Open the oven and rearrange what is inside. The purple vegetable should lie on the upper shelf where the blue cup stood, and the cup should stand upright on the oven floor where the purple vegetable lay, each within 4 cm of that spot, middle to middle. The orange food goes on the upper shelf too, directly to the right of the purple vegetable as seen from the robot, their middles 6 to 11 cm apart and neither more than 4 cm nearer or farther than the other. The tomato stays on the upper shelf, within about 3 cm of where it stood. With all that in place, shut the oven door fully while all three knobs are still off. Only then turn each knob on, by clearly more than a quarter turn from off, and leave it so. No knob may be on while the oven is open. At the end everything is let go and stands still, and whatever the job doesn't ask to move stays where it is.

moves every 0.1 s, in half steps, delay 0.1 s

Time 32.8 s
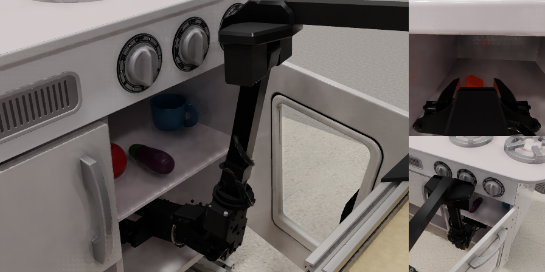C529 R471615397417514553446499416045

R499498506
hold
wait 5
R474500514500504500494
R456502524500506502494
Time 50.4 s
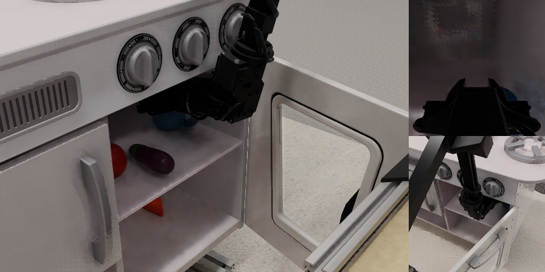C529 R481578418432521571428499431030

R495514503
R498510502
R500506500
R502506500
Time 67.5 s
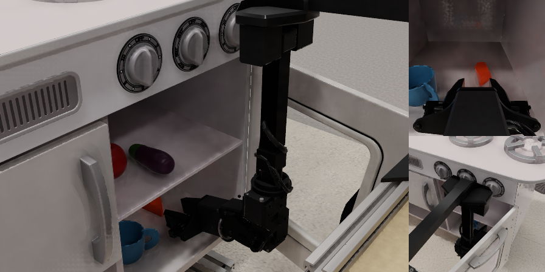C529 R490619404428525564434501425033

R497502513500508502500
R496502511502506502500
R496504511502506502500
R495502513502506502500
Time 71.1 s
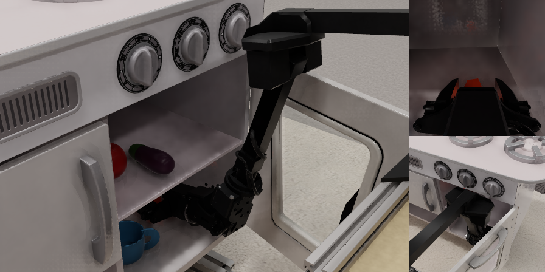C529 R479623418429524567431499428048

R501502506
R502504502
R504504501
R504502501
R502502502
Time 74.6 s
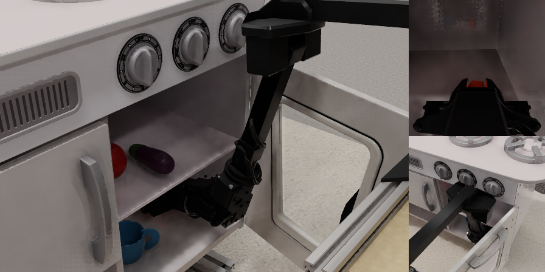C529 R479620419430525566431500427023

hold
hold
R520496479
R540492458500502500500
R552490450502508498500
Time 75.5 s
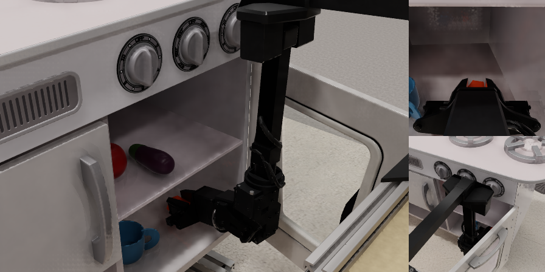C529 R491618410434525571427502432023

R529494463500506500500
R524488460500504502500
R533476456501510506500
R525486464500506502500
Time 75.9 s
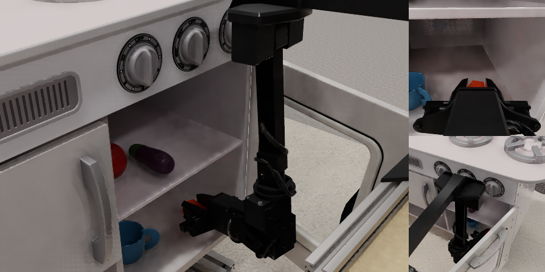C529 R499615401440522577421500438023

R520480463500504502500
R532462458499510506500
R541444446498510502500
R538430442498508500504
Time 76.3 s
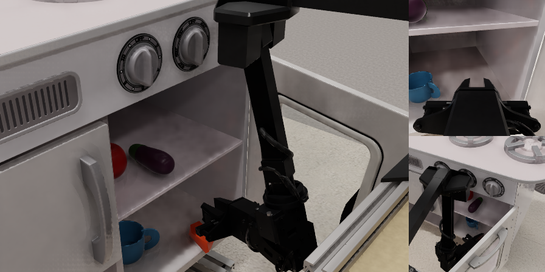C529 R504610394444521580418498443017

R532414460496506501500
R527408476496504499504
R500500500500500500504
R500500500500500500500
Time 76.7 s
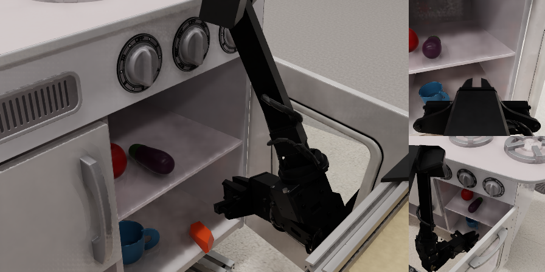C529 R508595387446522581416495446008

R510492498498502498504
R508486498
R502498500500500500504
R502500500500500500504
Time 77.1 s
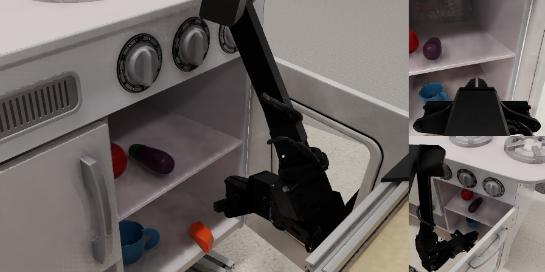C529 R509595386446523581416496445002

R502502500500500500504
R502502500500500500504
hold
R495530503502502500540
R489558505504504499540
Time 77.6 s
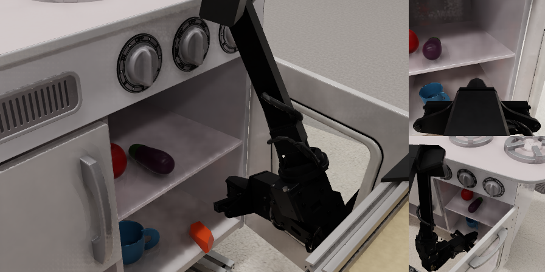C529 R509596386446523581416496446011

R491552506504504501536
R491554506504504499516
R488566509505504497505
R488564509
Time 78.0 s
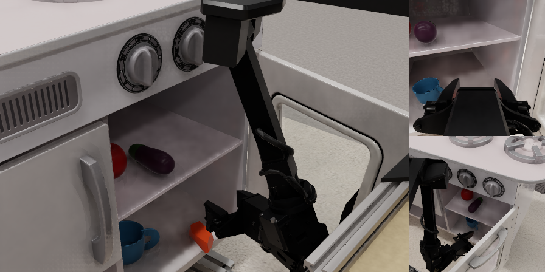C529 R507605388448520583415496448046

R489558515504504499500
R486558519504504499500
R488540513
R492530520
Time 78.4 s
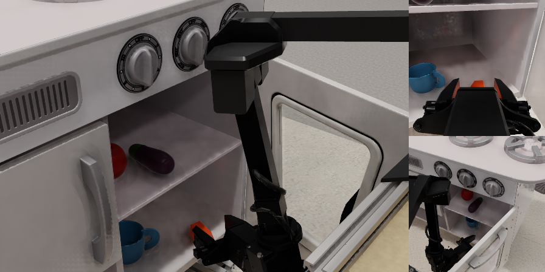C529 R504617390450518585414498449046

R487524525
R491522524
R492520520
R491516516
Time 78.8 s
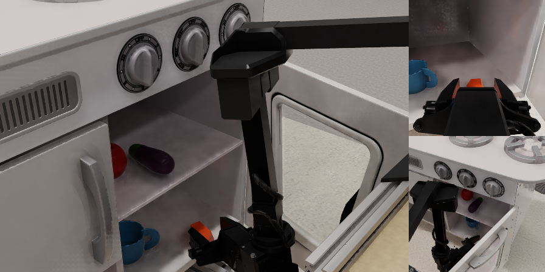C529 R501621395451517585413498450046

R493514514
R494512511
R496508509
R498508509
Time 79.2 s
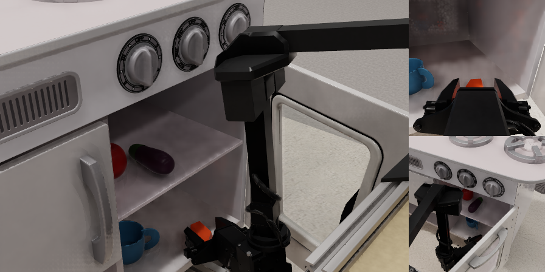C529 R500622397451517585413498451046

R496508509
R496510509
R496510509
R497506507
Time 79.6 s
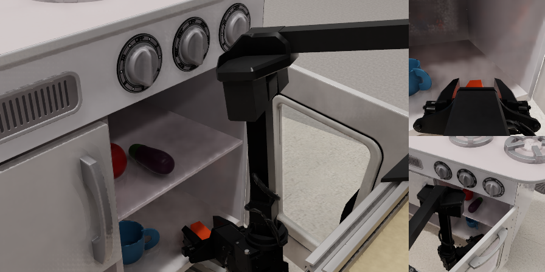C529 R499623399451517585413498451046

R498504502
hold
R500504500
hold
hold
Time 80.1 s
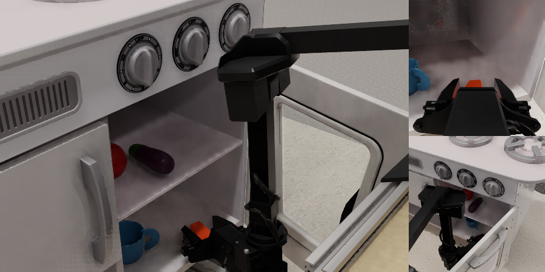C529 R499623399451517586413498451046

hold
hold
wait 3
R500502500500502500494
R500504500502500500494
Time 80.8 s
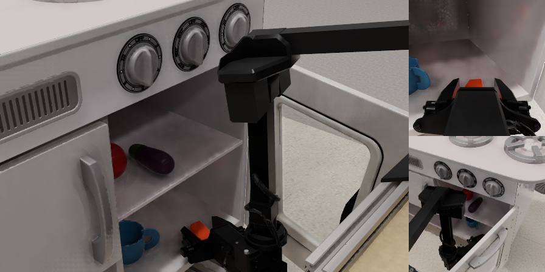C529 R499624399451517585413499450044

R502502500502500500488
R502500500500500500488
R498482500500502500488
R498464500500502502488
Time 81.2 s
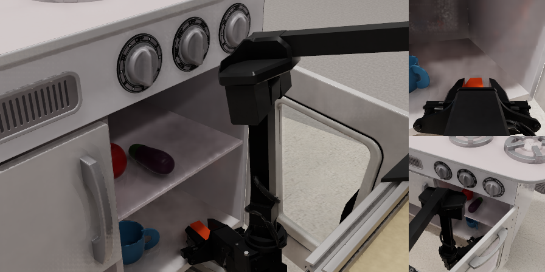C529 R499624399451517585413500450030

R498472500500500502488
R497486503500500502488
R500496502500500500488
R500496500500500500488
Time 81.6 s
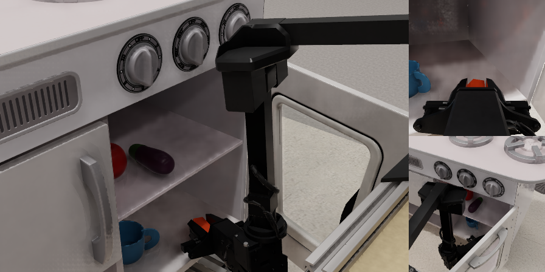C529 R499622399451519585413501450024

R498494500500500502494
R498496500500500502494
R498496500500502502494
R498496498500500500504
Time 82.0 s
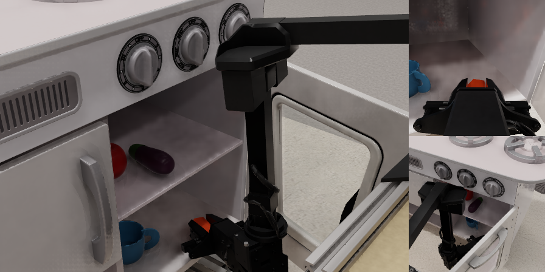C529 R499621399451519585413501450024

R496496501
hold
hold
hold
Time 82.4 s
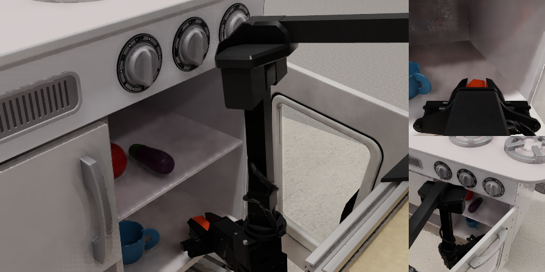C529 R499621399451519585413501450024

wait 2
R515498474
R528496449
R533476444500502502500
R527456445
R528428459503502503500
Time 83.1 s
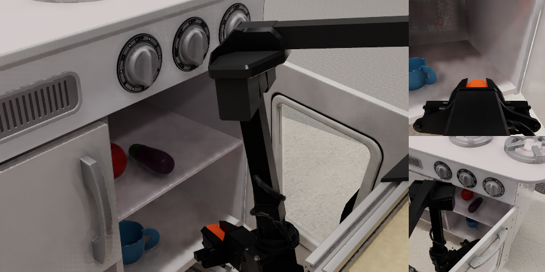C529 R505618391453518586412500452024

R521404467
R516390480503502503500
R514388491
R507398505502502502500
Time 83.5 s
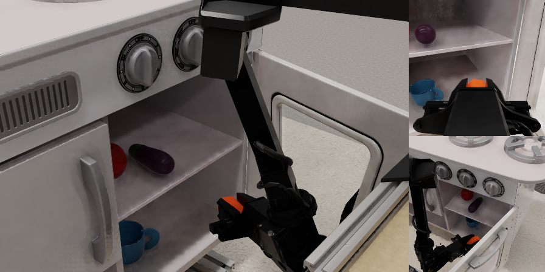C529 R510596386454516587412498453024

R501408514
R488434527
R477454536500504500500
R468478550497504497500
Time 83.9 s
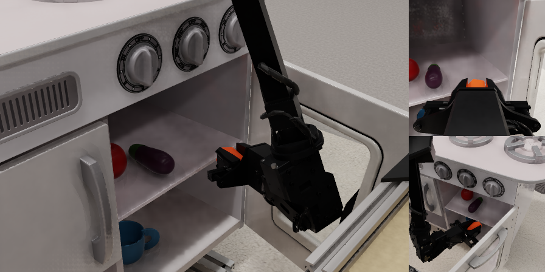C529 R508581390455513588411498454024

R457492557495502497500
R474500541
R470506541498502500500
R464518551
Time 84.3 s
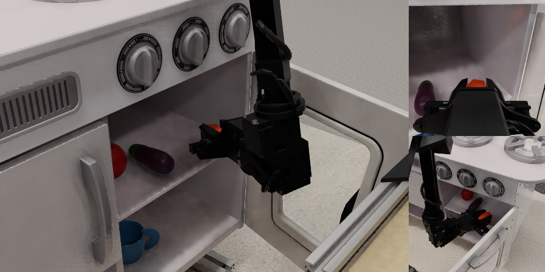C529 R502581398455518588411500455024

R474512539
R484510540
R480510539
R478508540
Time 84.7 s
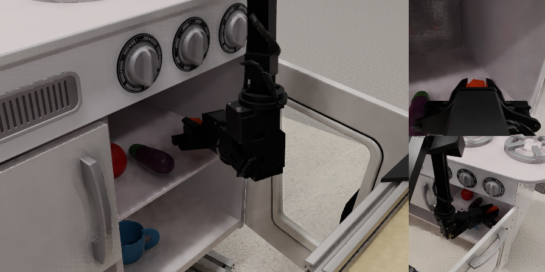C529 R496582406455516588411498455024

R491508526
R492512520
R490516519
R490514521
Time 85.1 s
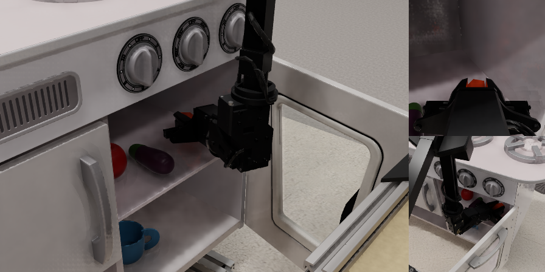C529 R494583411456516588410498455024

R493512516
R496510511
R496510509
R496514509
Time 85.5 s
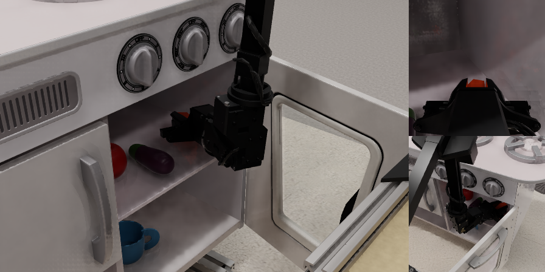C529 R493585414456516588410498456024

R496514509
R495514507
R497512507
R498508502
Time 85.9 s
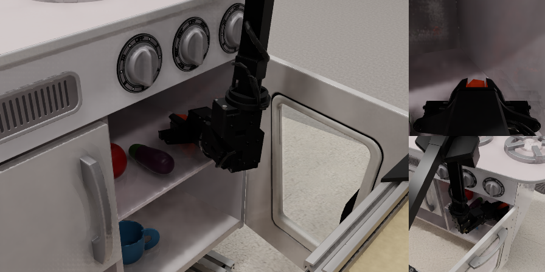C529 R492586415456516588410498456024

R498504500
R500506500
R498504502
R498504500
R500506500
hold
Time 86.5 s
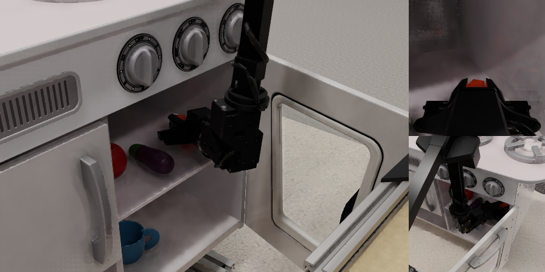C529 R492586415456516588411498455024

hold
R502504500
hold
R502500500500500498514
R503496497500500498512
